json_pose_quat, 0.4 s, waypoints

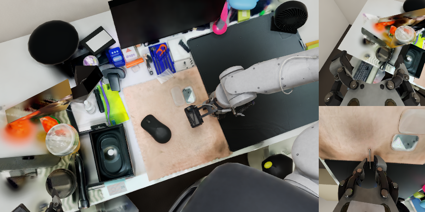R 255 -319 25, 9 15 -98, 87 -49 1, 17. L 459 248 231, 81 -10 -57, -14 -99 -2, 121. Camera 225 5 1162, 15 -19 -97, -78 -63 0
{"right": {"position": [0.255, -0.319, 0.025], "rotation": [0.042, -0.859, -0.504, -0.080], "gripper": 0.017}, "left": {"position": [0.459, 0.248, 0.231], "rotation": [0.022, 0.884, -0.068, 0.462], "gripper": 0.121}}

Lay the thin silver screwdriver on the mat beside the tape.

{"right": {"position": [0.253, -0.317, 0.013], "rotation": [0.043, -0.859, -0.504, -0.077]}}
